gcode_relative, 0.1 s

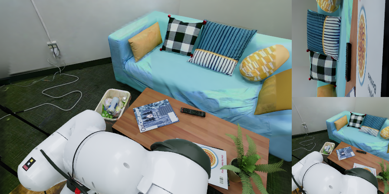R 304 -337 67, 89 42 -18, -16 -7 -98, 10. Camera -26 -309 887, 55 42 -73, 60 -80 -1

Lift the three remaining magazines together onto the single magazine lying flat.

G91 G1 X5.8 Y8.4 Z3.8 A-0.4 B0.5 C0.8 S0.0
